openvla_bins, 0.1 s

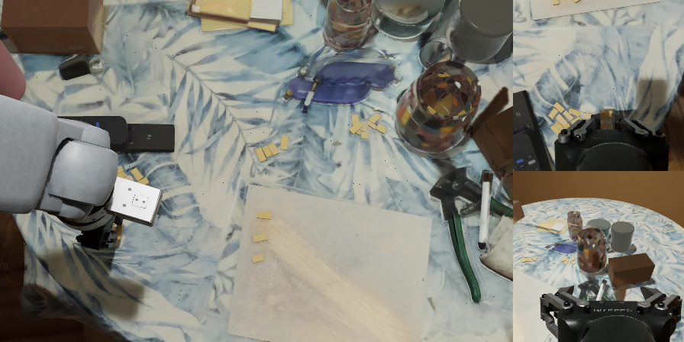R 363 86 867, -22 -61 76, 96 -26 7, 102. L -196 83 1019, -1 29 96, -27 92 -28, 19. Camera 1041, 0 -29 -96

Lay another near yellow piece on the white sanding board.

128 128 128 128 128 128 255 138 131 125 128 127 122 11
